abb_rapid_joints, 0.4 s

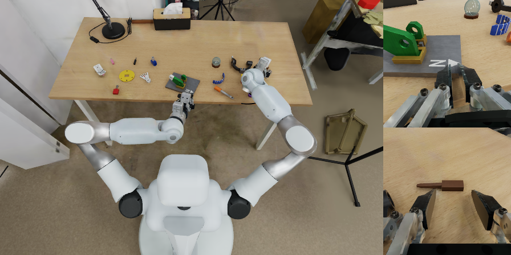R joints -104 -49 74 79 149 -12 59, 723 -446 16, 72 -48 -50, -56 -83 0, 49. L joints 117 54 -111 -124 -138 1 -67, 535 -22 19, 91 -26 -33, -28 -96 0, 9. Camera -131 -18 877, 48 -1 -88, 0 -100 1
T_ROB_R: MoveAbsJ [-104.4,-48.5,74.2,79.1,149.4,-12.0,58.6], vmax, fine, tool0;
T_ROB_R: g_MoveTo 49.4;
T_ROB_L: MoveAbsJ [117.3,54.4,-111.3,-123.6,-138.4,0.8,-67.1], vmax, fine, tool0;
T_ROB_L: g_MoveTo 9.0;

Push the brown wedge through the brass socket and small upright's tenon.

T_ROB_R: MoveAbsJ [-107.9,-47.9,77.7,77.0,146.8,-13.1,58.8], vmax, fine, tool0;
T_ROB_R: g_MoveTo 49.9;
T_ROB_L: MoveAbsJ [117.4,54.5,-111.2,-123.5,-138.7,1.0,-67.1], vmax, fine, tool0;
T_ROB_L: g_MoveTo 8.8;
